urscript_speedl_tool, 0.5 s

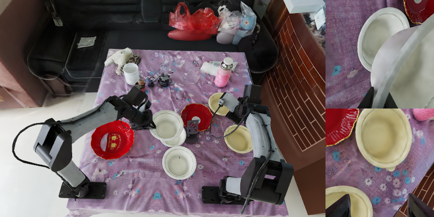R 333 774 484, 5 83 55, 59 -47 66, 57. L -43 806 417, 58 82 0, 82 -58 2, 9. Camera 948, 0 84 54, 100 0 0

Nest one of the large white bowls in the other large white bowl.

speedl(in_tool([-0.002, -0.006, 0.061, -0.04, 0.03, -0.38]), a=5) # right
rq_move(109) # right
speedl(in_tool([-0.103, 0.039, 0.058, 0.01, -0.16, 0.22]), a=5) # left
rq_move(236) # left
